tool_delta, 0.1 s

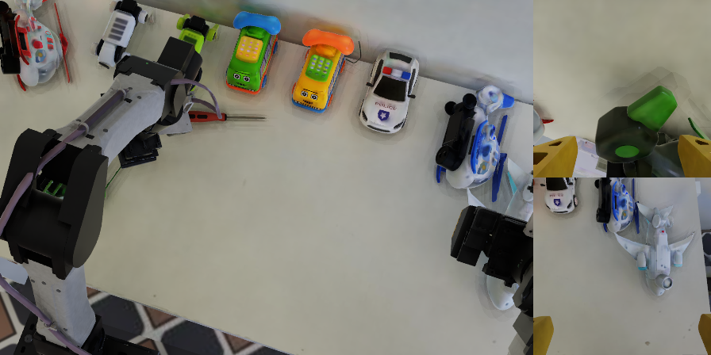R 285 736 155, 14 88 46, 95 2 -31, 94. L -239 1009 390, -51 85 12, 27 29 -92, 63. Camera 1061, 0 95 30, 100 0 0

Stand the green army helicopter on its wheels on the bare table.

R500500500 L494500511498499499499
